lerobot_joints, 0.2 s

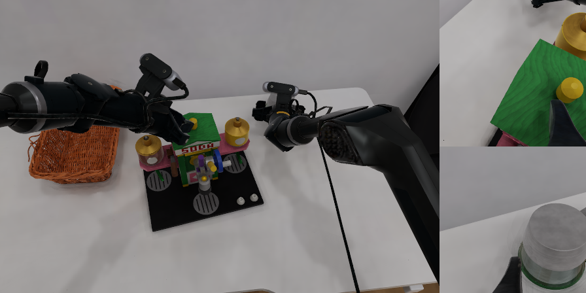R joints 15 159 -103 55 -33 -35, 614 -241 49, 84 -23 -50, -26 -97 0, 74. L joints -25 114 -72 -65 20 81, 430 25 228, 44 -55 -71, -78 -63 0, 27. Camera 8 -5 695, 60 -7 -80, -11 -99 0
{"right_j1.pos": 15.2, "right_j2.pos": 158.7, "right_j3.pos": -102.9, "right_j4.pos": 55.0, "right_j5.pos": -33.3, "right_j6.pos": -35.3, "right_grip.pos": 74, "left_j1.pos": -25.0, "left_j2.pos": 113.9, "left_j3.pos": -72.1, "left_j4.pos": -65.2, "left_j5.pos": 19.7, "left_j6.pos": 81.1, "left_grip.pos": 27}

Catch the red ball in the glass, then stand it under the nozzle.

{"right_j1.pos": 15.5, "right_j2.pos": 158.4, "right_j3.pos": -103.4, "right_j4.pos": 55.5, "right_j5.pos": -32.4, "right_j6.pos": -35.7, "right_grip.pos": 74, "left_j1.pos": -25.0, "left_j2.pos": 113.9, "left_j3.pos": -72.1, "left_j4.pos": -65.2, "left_j5.pos": 19.7, "left_j6.pos": 81.1, "left_grip.pos": 26}
